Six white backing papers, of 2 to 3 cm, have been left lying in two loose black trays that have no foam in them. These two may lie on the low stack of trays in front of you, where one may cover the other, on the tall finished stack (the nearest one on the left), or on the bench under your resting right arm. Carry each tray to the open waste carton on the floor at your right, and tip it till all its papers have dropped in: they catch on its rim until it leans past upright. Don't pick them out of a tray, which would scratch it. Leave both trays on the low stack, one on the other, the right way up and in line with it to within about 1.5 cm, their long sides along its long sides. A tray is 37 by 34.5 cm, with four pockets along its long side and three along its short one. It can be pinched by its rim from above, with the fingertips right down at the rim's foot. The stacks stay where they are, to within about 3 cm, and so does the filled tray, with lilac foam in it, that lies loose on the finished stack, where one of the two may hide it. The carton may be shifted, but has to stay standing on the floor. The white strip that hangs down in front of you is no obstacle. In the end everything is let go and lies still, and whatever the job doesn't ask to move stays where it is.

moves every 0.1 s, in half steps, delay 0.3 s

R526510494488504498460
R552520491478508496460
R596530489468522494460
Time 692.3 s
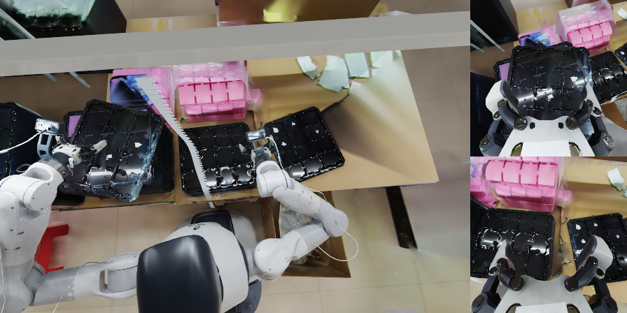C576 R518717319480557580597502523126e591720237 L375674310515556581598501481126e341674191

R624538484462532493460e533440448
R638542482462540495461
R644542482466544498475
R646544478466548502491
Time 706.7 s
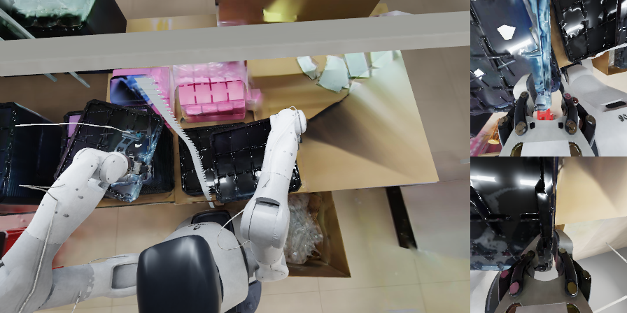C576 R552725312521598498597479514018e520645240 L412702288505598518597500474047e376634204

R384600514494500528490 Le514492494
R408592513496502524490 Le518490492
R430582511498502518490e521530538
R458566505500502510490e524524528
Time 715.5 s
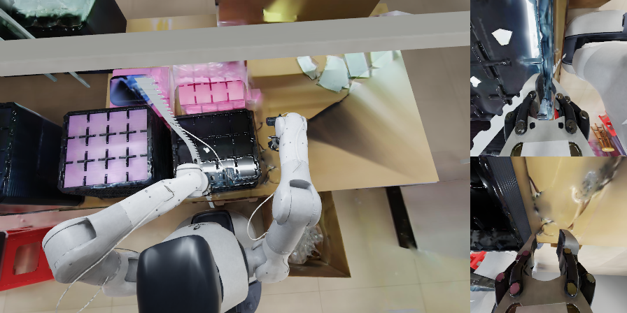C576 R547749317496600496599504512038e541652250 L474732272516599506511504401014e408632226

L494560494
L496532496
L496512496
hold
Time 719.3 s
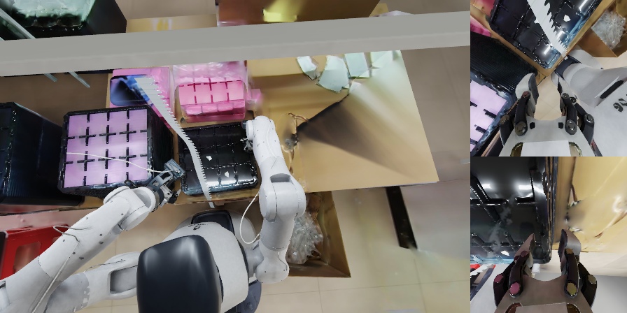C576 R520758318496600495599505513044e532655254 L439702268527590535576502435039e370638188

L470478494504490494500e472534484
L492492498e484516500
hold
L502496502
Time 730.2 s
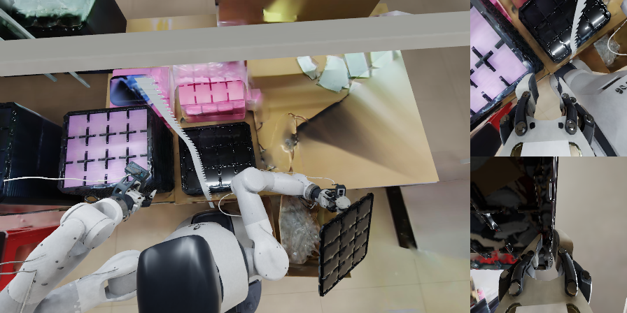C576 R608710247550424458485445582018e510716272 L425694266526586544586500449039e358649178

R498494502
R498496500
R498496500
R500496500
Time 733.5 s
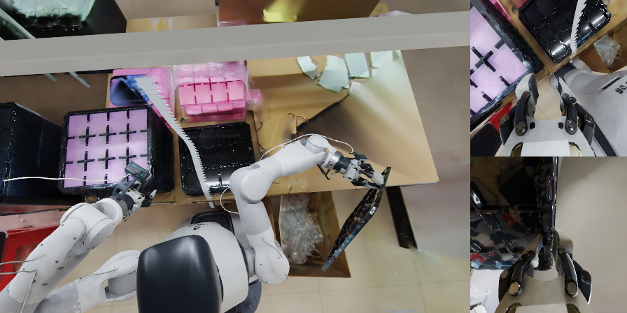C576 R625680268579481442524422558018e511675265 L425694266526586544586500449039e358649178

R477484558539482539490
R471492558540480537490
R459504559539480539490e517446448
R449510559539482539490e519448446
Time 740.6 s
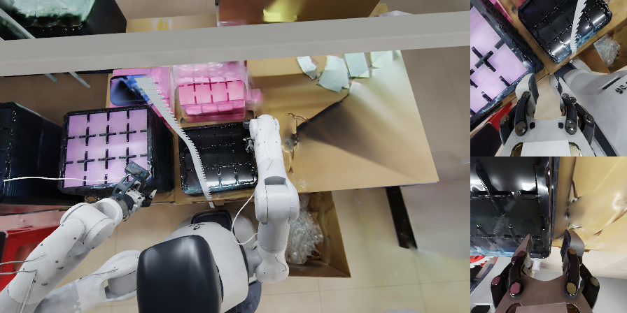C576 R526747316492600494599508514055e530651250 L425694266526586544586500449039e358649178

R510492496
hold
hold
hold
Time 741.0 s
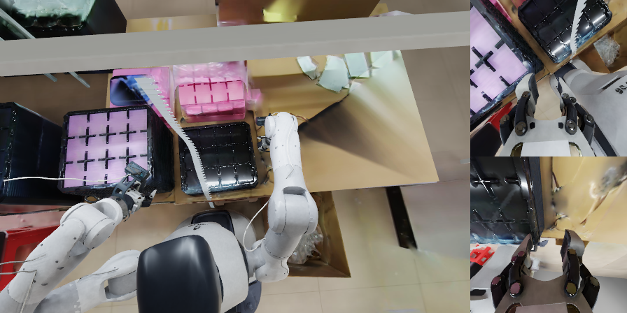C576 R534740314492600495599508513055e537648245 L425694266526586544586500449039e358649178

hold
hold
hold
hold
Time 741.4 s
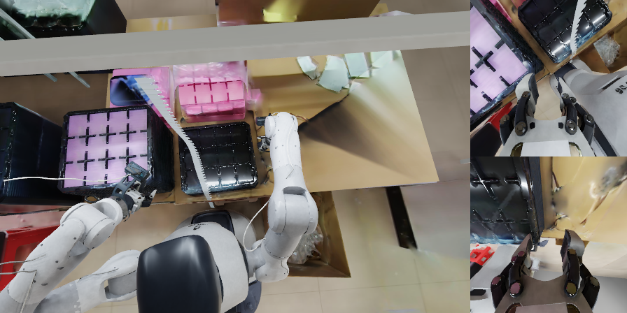C576 R534740314492600495599508513055e537648245 L425694266526586544586500449039e358649178

hold
hold
hold
hold
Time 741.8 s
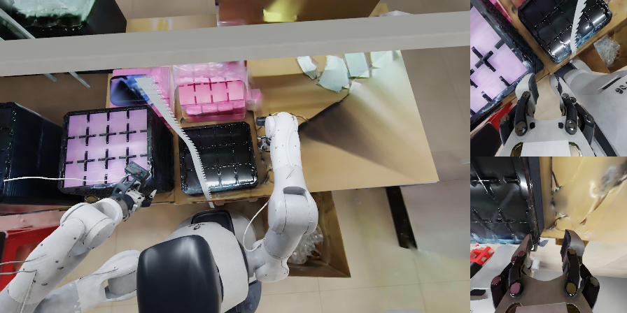C576 R534740314492600495599508513055e537648245 L425694266526586544586500449039e358649178

hold
hold
hold
hold
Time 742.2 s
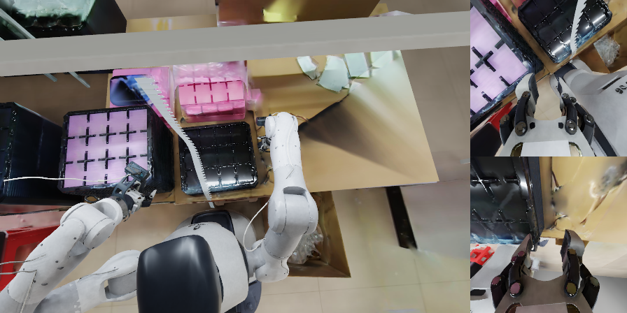C576 R534740314492600495599508513055e537648245 L425694266526586544586500449039e358649178

done
